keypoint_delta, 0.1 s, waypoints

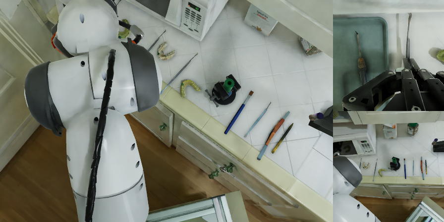R -193 1081 589, 18 95 25, 83 -1 -56, 6. Camera 1107, 0 97 24, 100 0 0

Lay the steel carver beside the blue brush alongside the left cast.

R499503497494500503504500496
